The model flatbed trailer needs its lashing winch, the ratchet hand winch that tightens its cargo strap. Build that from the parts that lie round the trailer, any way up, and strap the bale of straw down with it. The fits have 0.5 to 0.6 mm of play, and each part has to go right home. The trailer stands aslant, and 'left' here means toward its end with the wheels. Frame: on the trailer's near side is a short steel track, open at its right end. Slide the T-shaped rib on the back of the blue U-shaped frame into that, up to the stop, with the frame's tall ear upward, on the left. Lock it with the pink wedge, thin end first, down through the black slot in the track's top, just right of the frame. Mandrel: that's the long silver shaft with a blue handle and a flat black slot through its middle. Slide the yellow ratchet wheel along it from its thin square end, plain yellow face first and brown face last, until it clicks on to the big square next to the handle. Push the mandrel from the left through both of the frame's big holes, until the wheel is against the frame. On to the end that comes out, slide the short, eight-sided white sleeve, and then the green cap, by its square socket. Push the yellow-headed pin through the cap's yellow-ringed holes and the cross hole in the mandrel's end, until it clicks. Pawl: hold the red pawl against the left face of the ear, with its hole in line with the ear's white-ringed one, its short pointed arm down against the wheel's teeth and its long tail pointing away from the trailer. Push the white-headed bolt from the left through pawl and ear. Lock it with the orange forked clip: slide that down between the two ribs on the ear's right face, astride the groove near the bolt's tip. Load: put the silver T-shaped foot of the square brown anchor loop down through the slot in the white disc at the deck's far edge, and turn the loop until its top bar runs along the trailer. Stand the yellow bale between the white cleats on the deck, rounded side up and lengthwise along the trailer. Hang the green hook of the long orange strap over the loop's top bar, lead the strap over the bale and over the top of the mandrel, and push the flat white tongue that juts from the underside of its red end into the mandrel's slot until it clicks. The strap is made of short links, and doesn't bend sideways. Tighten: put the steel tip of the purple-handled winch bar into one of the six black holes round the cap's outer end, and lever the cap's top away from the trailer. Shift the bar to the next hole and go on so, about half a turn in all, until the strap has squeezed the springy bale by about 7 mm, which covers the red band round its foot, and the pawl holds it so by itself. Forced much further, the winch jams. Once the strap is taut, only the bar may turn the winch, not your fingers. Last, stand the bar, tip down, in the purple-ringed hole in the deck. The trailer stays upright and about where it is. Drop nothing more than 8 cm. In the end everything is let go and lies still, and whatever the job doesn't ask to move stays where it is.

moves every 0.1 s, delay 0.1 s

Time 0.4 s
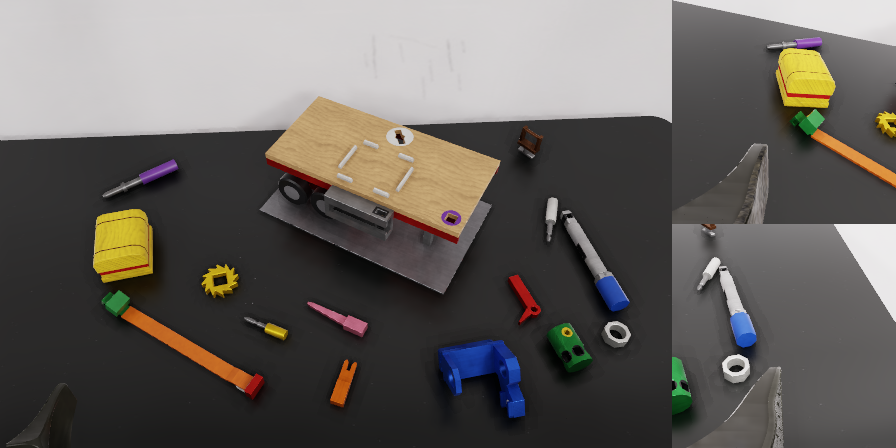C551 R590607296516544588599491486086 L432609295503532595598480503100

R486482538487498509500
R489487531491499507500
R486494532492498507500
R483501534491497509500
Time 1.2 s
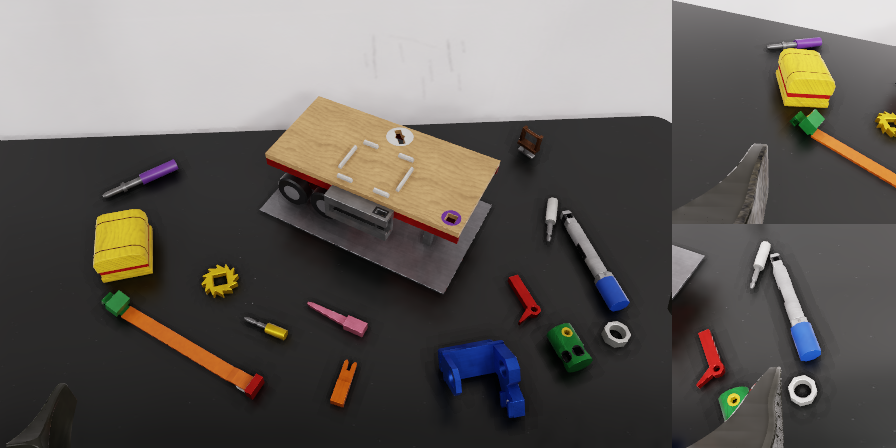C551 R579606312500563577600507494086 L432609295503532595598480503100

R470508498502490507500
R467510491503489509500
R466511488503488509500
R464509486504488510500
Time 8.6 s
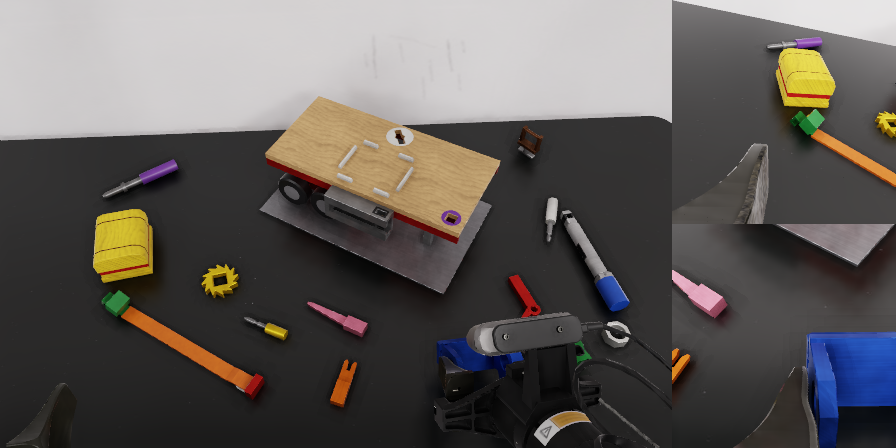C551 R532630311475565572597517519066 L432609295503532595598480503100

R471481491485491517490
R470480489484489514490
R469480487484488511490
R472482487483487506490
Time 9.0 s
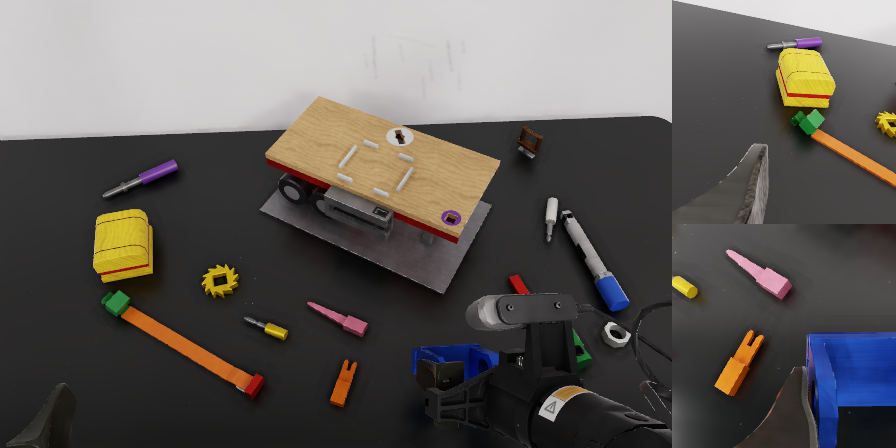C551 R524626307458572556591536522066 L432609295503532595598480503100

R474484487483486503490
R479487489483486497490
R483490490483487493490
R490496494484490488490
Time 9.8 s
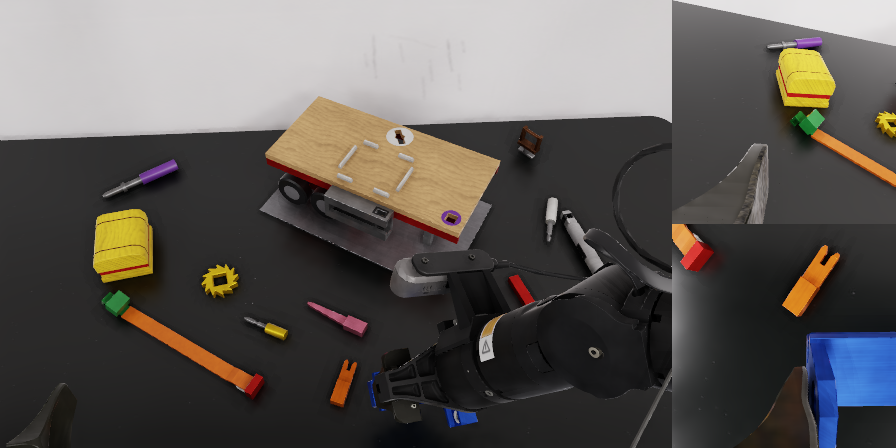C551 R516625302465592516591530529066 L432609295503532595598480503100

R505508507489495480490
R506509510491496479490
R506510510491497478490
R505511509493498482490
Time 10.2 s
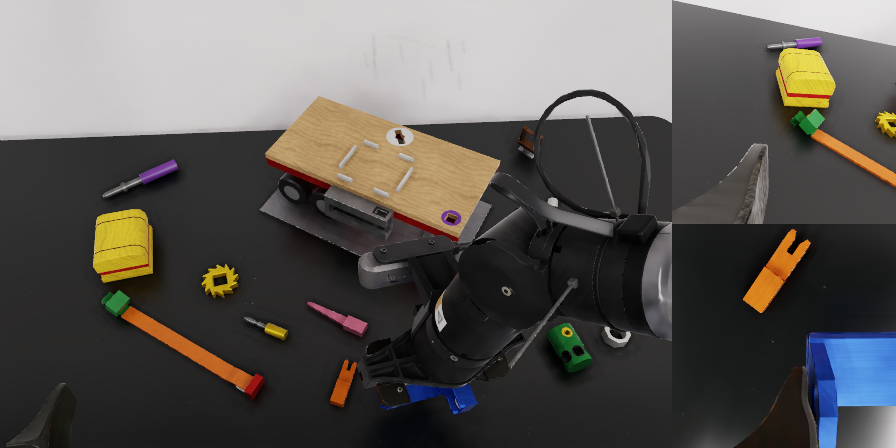C551 R517630306486599504594513530066 L432609295503532595598480503100

R503510506495498486490
R502508504497498490490
R501506503498499494490
R501505501499499496490
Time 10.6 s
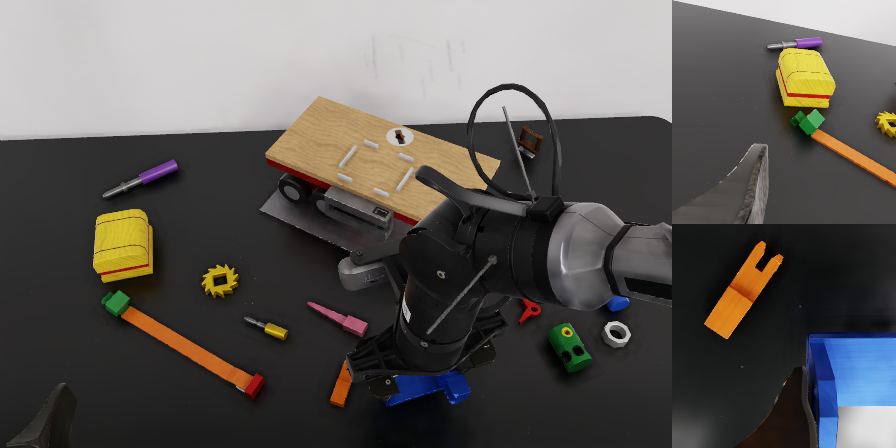C551 R518634308497600500595503531066 L432609295503532595598480503100

R500504500
R499503501
R499502501
R499502500
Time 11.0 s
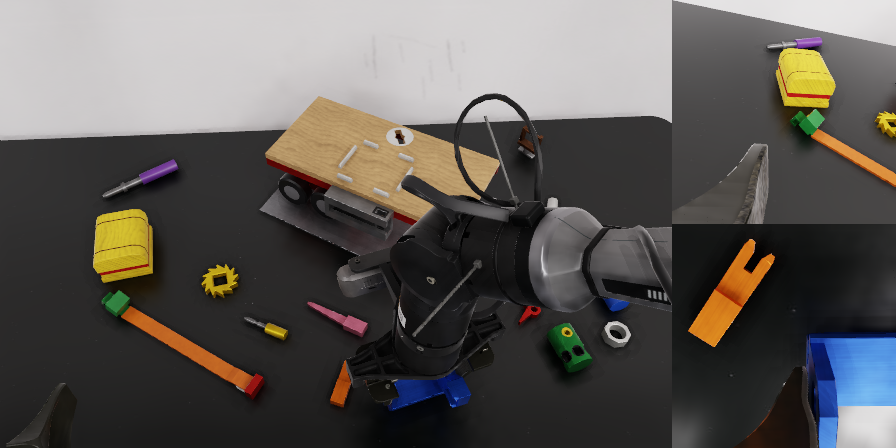C551 R519636308500600499595501531066 L432609295503532595598480503100

hold
hold
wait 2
R499500500500499500515
R499500500500499500515
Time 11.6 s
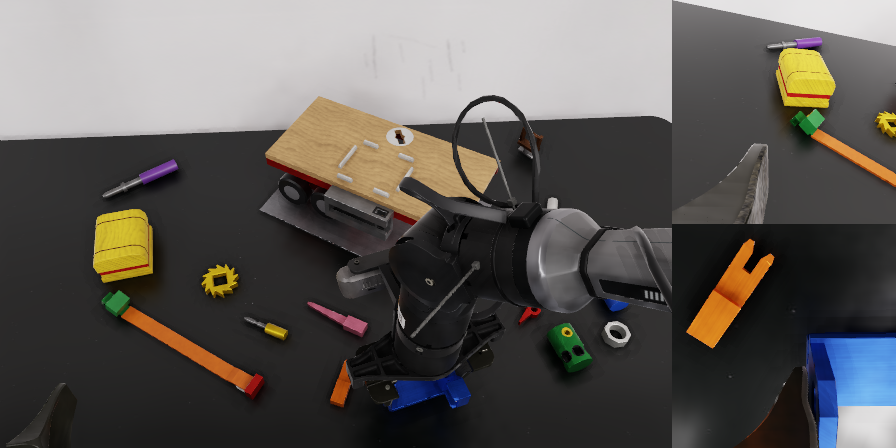C551 R519636308500600499595501531066 L432609295503532595598480503100

R499500500500500500513
hold
hold
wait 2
R501495500 L500500500498500501486
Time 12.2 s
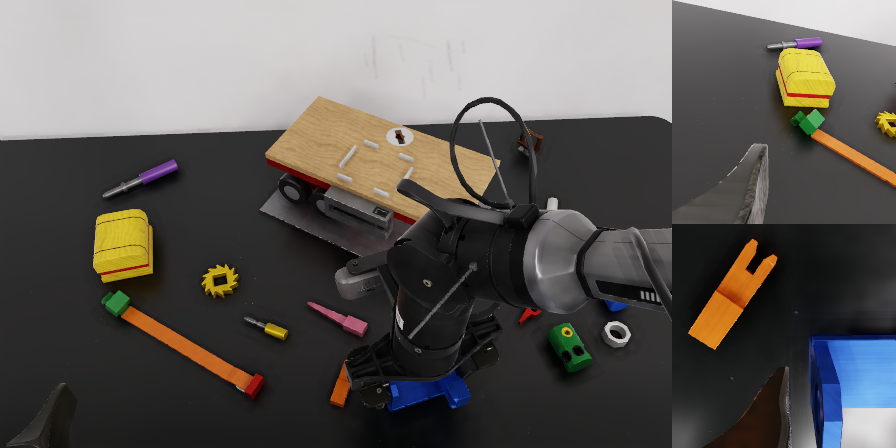C551 R518637308500600499595501532079 L432609295503532595598480503100

R501492500 L500499501496501503486
R502483500 L499498503491502506493
R502474501 L499496505487503507500
R506467504501499502500 L499496510483504510500
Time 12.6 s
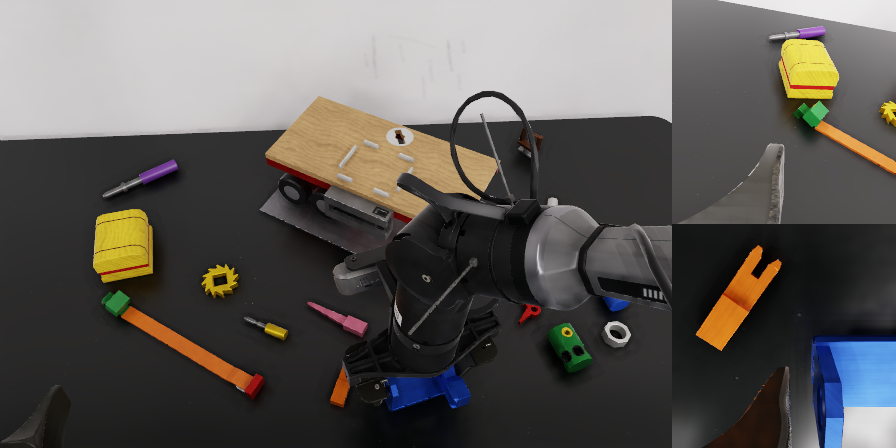C551 R518633308499600500595501532079 L432609295503539592599485503087

R509464506503499505500 L499497513481505511500
R514465515507497509500 L499500517480506511500
R517466521510496513500 L499502519480506511500
R521471525512494516500 L500505521480508512500
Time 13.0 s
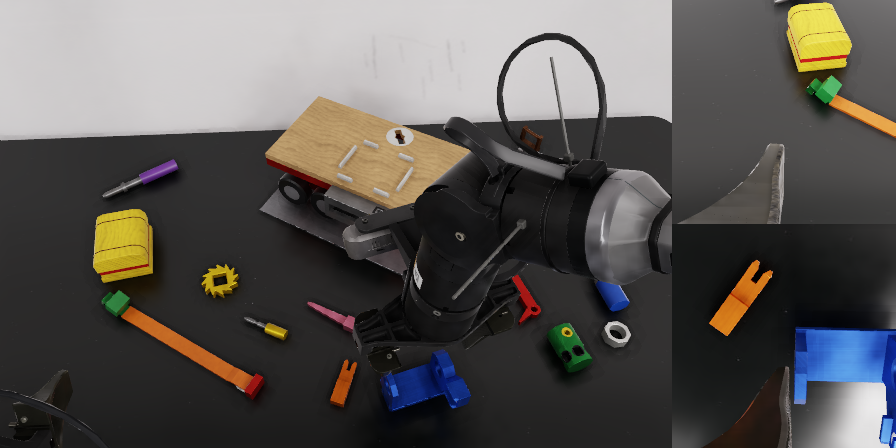C551 R521622313492599506594506535079 L432608300501559581600499499087

R521474528514493518500 L501508523480509510500
R521478529515493518500 L506510520483511510500
R520480529515493518500 L510511517485513510500
R519483528514494517500 L517509511490515510500
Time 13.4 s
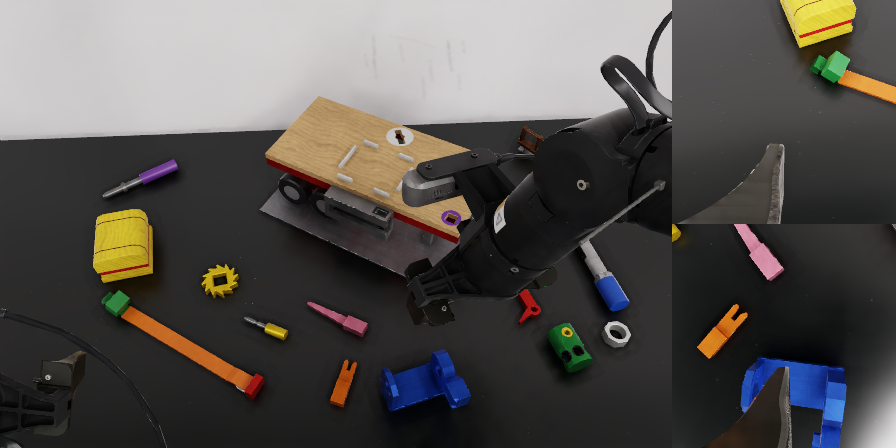C551 R528615323472594519589518543079 L433611306502574567599510487087

R518484527514494516500 L522507506493518511500
R517487525513495515500 L525504503496520512500
R516490523513495514500 L526504502497520511500
R515492522512495514500 L526503502497520511500
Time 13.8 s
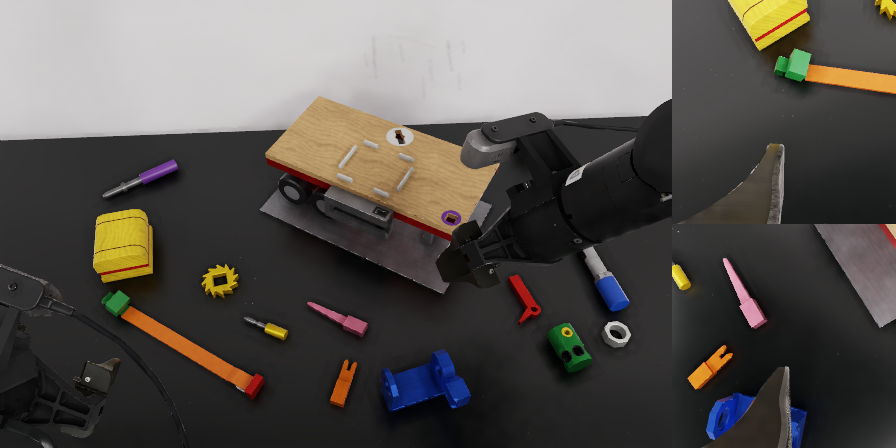C551 R534611331455584529582526551079 L441613307506578562591521465087

R515493522512495514500 L527503502497521512500
R514496521511496513500 L527503502497521512500
R513499518510496513500 L527503501498521512500
R509501512507496510500 L527503501498521512500
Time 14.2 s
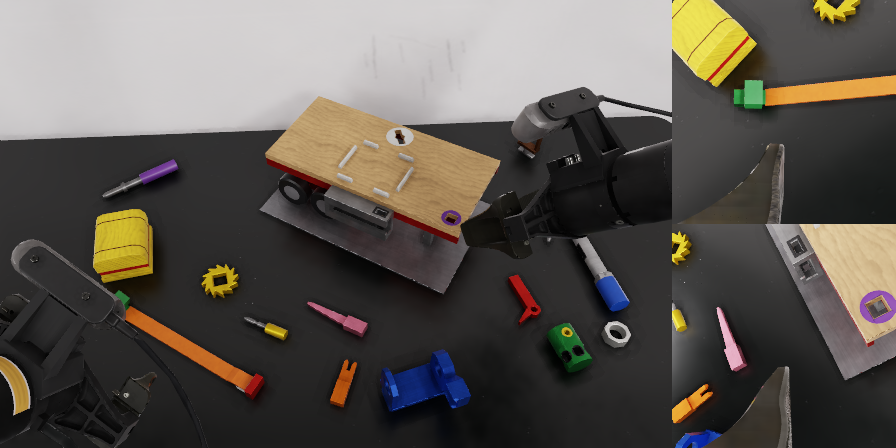C551 R539609340443572539576529558079 L450614307511581558578530444087

R506501508505497508500 L527503501498521513500
R502501503503498505500 L527503501498521513500
R500501499501499504500 L527503501497522513500
R499502496499499503500 L527504501497522512500
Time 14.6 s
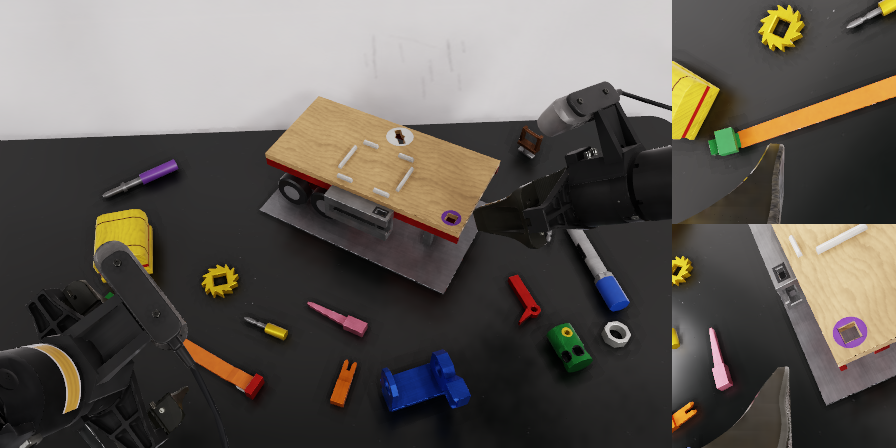C551 R541609343438567542573529562079 L458615308513584553558537427087

R499502496498499502500 L527504500497522512500
R500502496 L528504500497521511500
R500502496 L528505499497521511500
R500502497 L528505499497521512500
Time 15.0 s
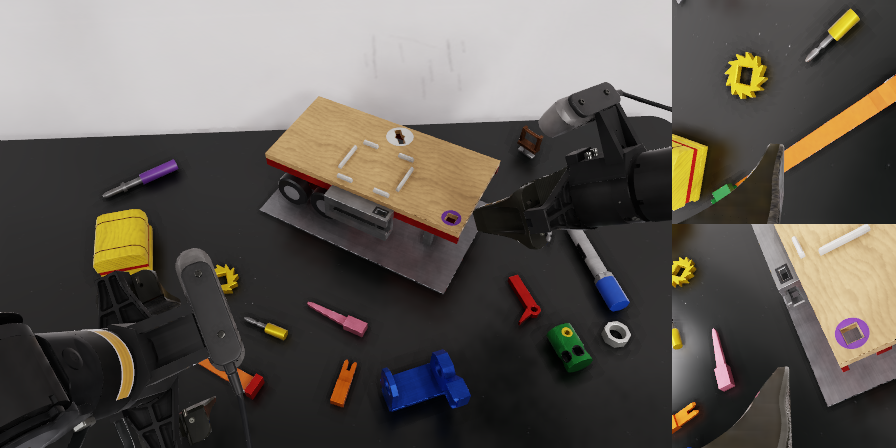C551 R541609342437566541572530562079 L467616308514587548532542415087

R500502497 L528505498497521512500
R500501499 L528505498497520512500
L527505498496520512500
L527505499496521512500
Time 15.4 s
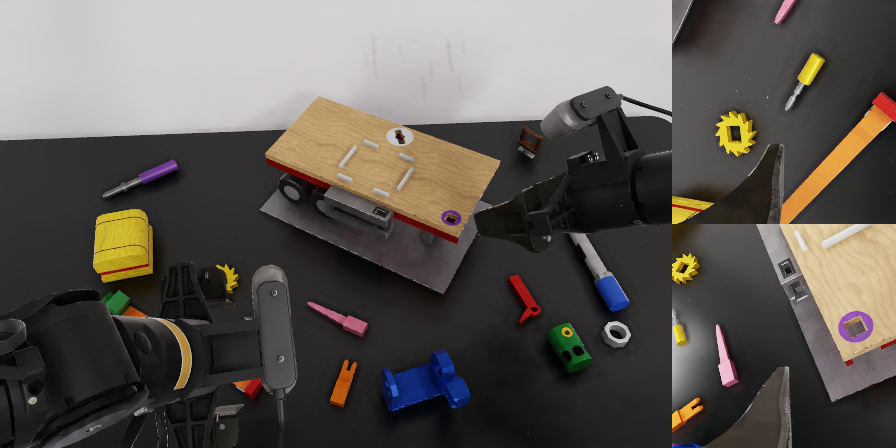C551 R541609342437566540572531562079 L476617308513589543505543410087

L527505498496521512500
L528505498497521512500
L527505497497521512500
L527505497496521512500
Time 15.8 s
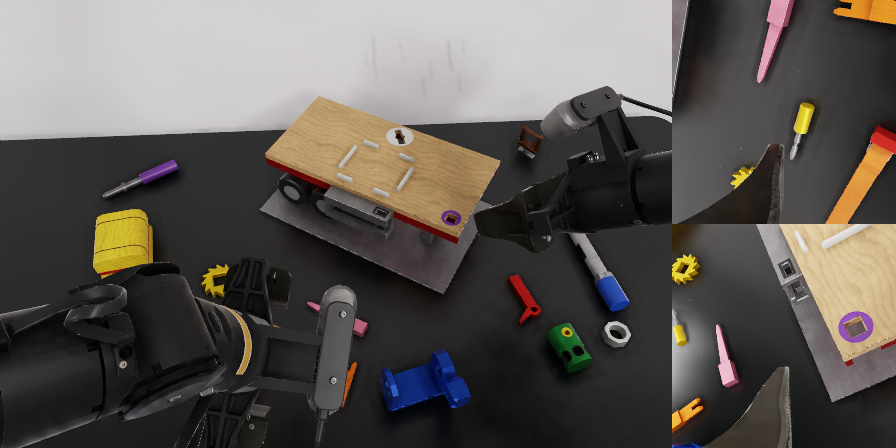C551 R541609342437566540572531562079 L485618308511592538477539411087

L527505497496521512500
L527506497496521512500
L526506497496521512500
L526506497496521512500
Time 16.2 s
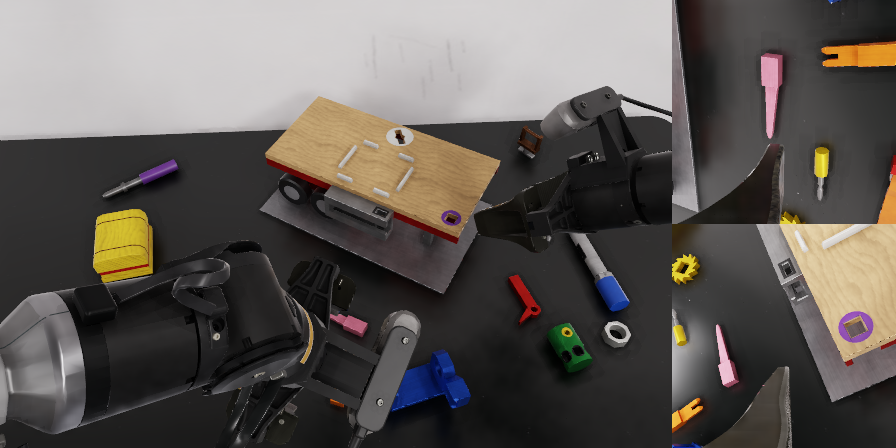C551 R541609342437566540572531562079 L494619309508594533452532419087

L526505497497521512500
L526505496497521512500
L526505496496521513500
L526506496496521513500
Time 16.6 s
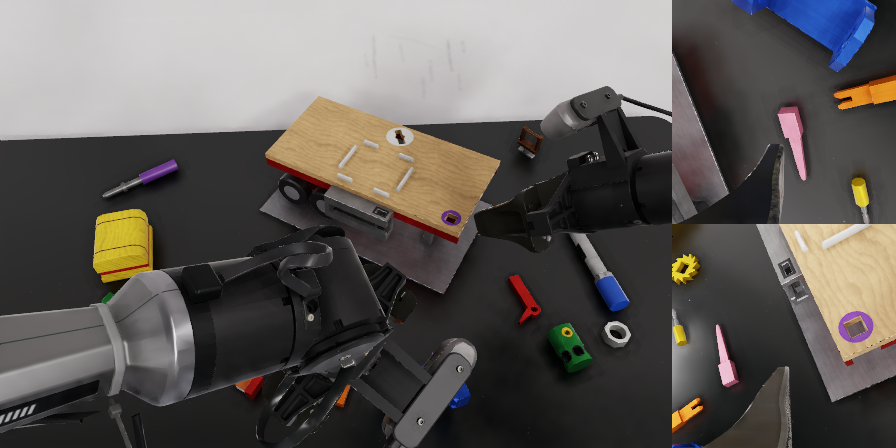C551 R541609342437566540572531562079 L503620309504595530430524433087

L525506496496521513500
L523506496496520512500
L521505496497518511500
L517504495497515509500
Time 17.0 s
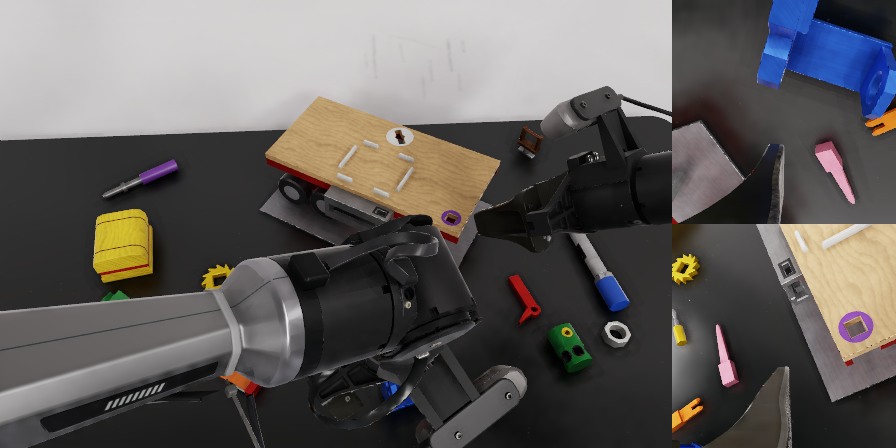C551 R541609342437566540572531562079 L511621309498596527414513450087

L513504495497512508500
L510504496497510507500
L509504496498508506500
L509504496498508506500
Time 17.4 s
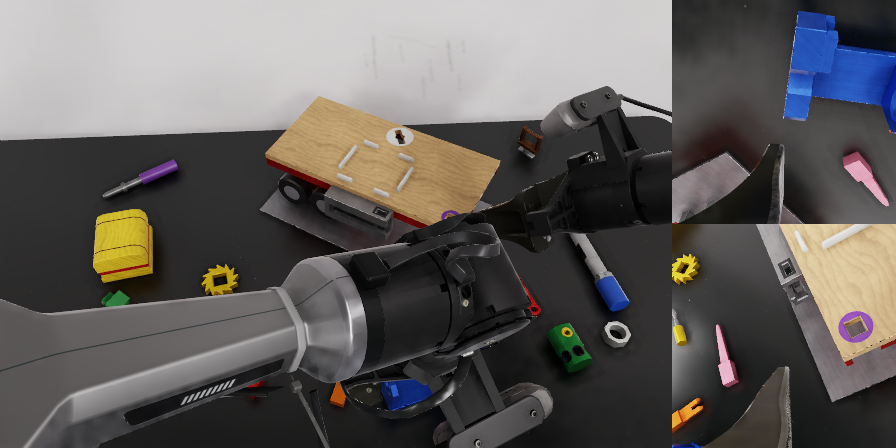C551 R541609342437566540572531562079 L515621309495596527408506461087

L507503496498506505500
L506503496498506505500
L505503497498506505500
L504503497498504504500
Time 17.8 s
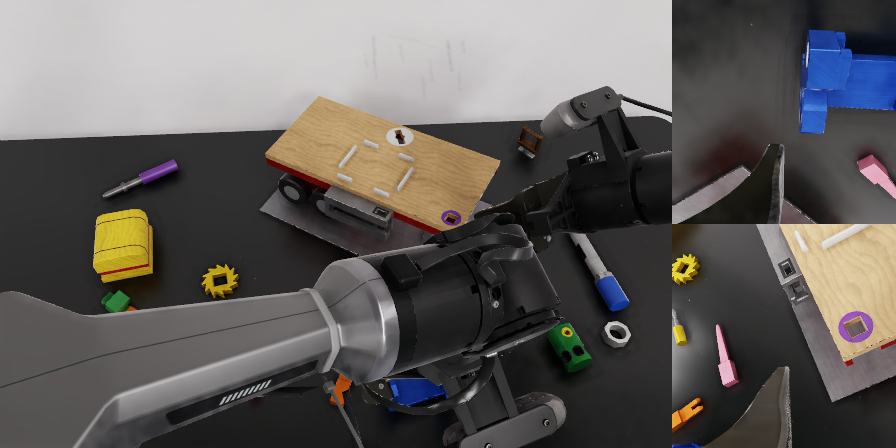C551 R541609342437566540572531562079 L518622309493596526406502467087

L502503496499502503500
L500503496
L500503496
L499503497
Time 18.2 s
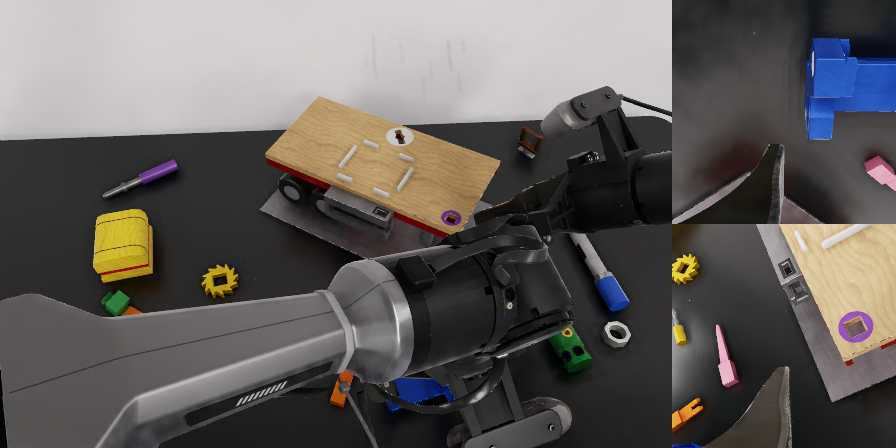C551 R541609342437566540572531562079 L519622309493596526405501469087

L499503497
L499502497
L500501498
hold
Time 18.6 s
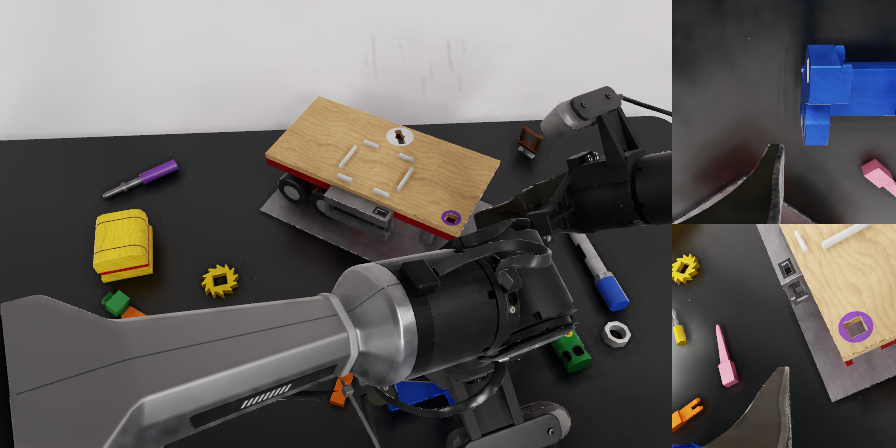C551 R541609342437566540572531562079 L518622308491596525405499469087

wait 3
L499505502
L499509503499499499500
L499517504
L497523505
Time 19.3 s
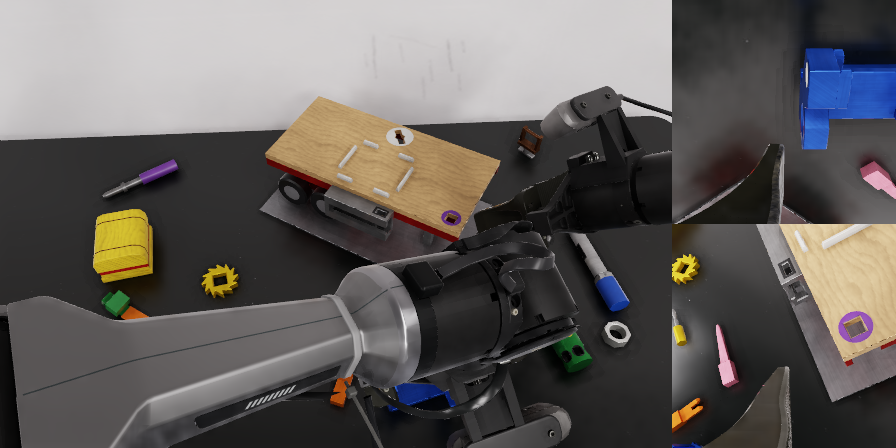C551 R541609342437566540572531562079 L519624308491596525405499469087

L498522504
L498520505
L498516505
L498514505
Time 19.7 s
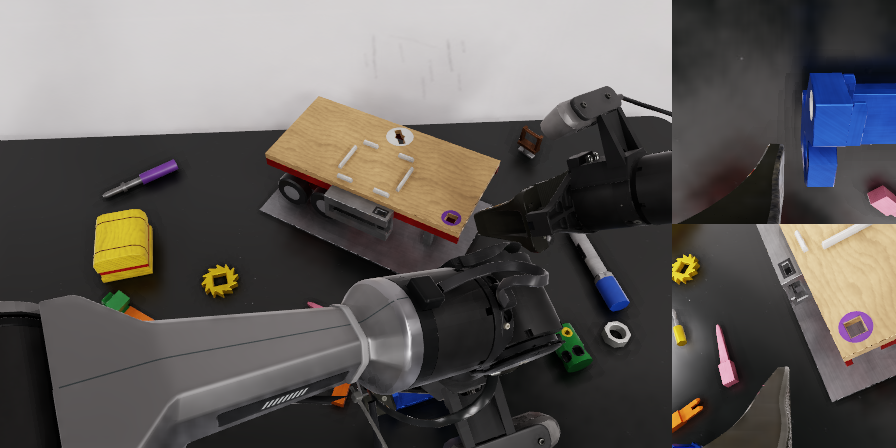C551 R541609342437566540572531562079 L518630308491597524405499469087

L497513505
L498512504
L497512504
L497512505
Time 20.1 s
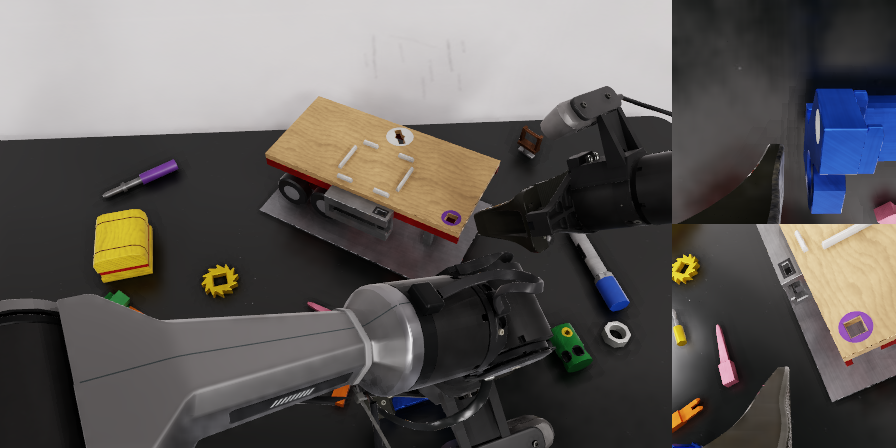C551 R541609342437566540572531562079 L518633308491597524405499469087

L497510505
L497507504
L497504504
L497503504
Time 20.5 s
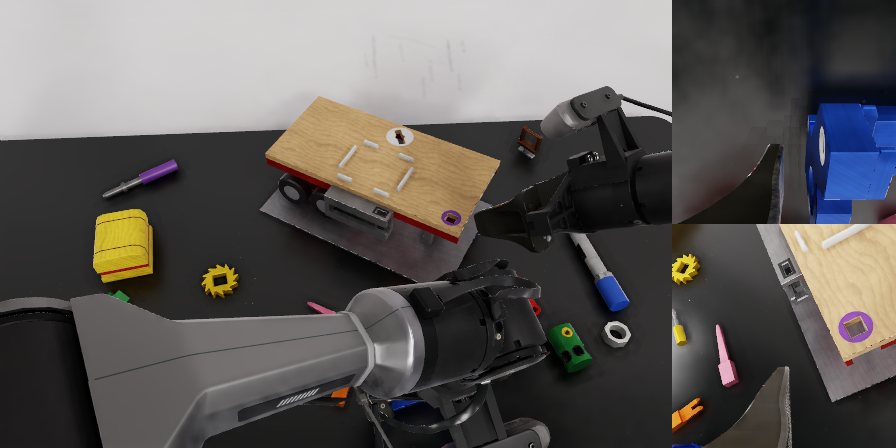C551 R541609342437566540572531562079 L518635309491597523405499469087

L498502504
L497502504
L498502503
L498502502500500500460
L499501501500500500460
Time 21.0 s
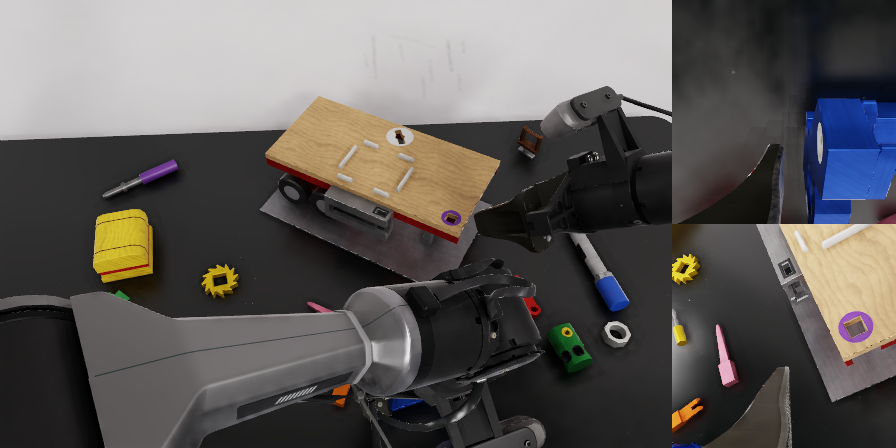C551 R541609342437566540572531562079 L518636310491597524405499469073

L500500500500500500460
L500500500500500500460
L500500500500500500460
L500500500500500500460
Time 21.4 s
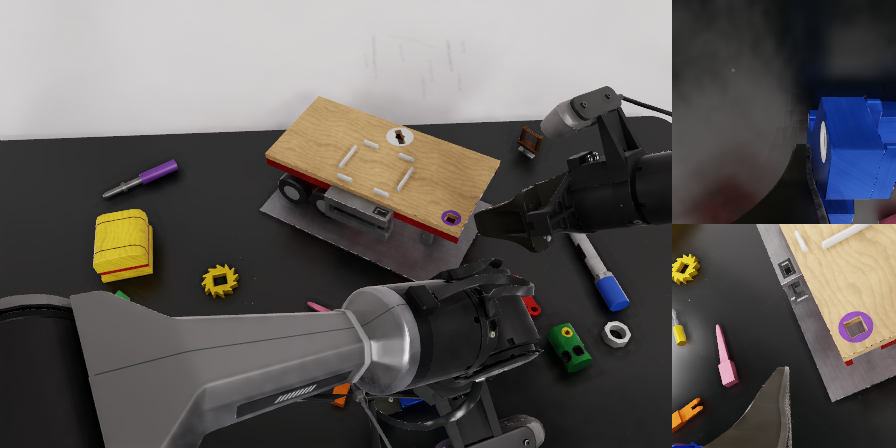C551 R541609342437566540572531562079 L518636310492597524405500469066

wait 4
L500496499
L500493499
L499485497500499498490
L499477495500498495490
L498470490500495489490
L499467487500492485490
L500470484499489480490
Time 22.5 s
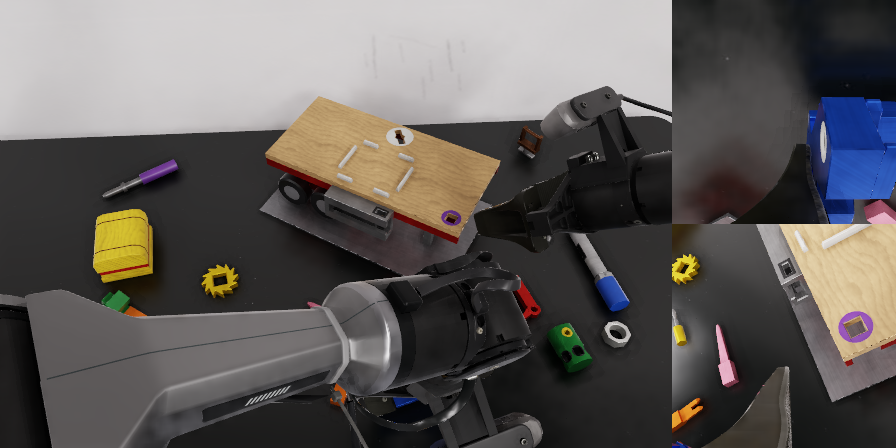C551 R541609342437566540572531562079 L515630307496597524406504465066

L503473483499488477490
L503476483499487476490
L504477484498486476490
L505479486498485476490
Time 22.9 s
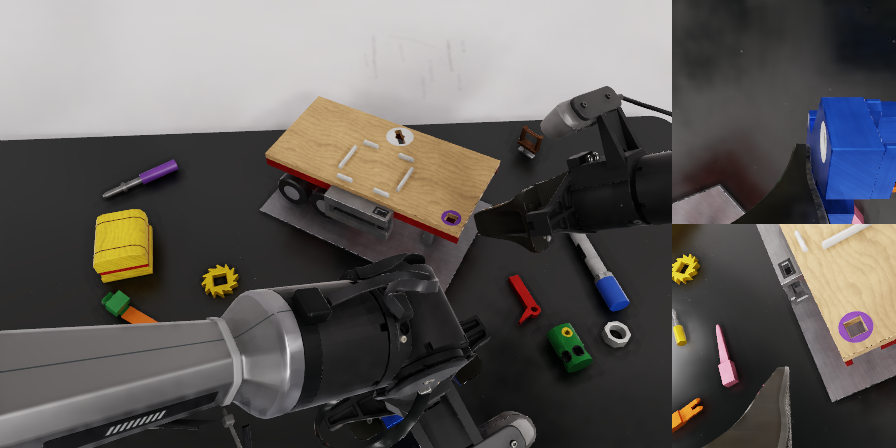C551 R541609342437566540572531562079 L514625302513596523414523454066

L506479487497485476490
L507480489497485476490
L507480491497484476490
L508480493497484476490
